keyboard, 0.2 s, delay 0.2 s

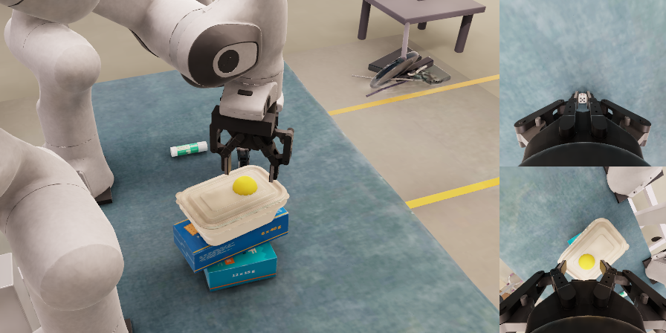R 4 558 716, -3 100 0, -97 -3 23, 70. L -8 759 1015, 1 100 0, -6 0 -100, 16. Camera 783, 0 61 79, 100 -1 0

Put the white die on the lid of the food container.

R> d12 r8 s54 z11 L> a2 r47 s17 q2 x16
